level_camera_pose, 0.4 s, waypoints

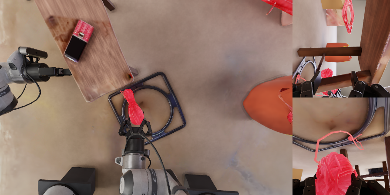R -60 694 -167, -1 59 81, -100 -3 1, 54. L -306 641 17, 100 -2 2, -2 -100 2, 61. Camera 828, -2 99 -13, 100 2 0
R485673208499559581400497501054 L424660254600498502498400502061

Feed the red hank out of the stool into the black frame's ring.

R492687201498559581400496500014 L424660255600500503500400500060
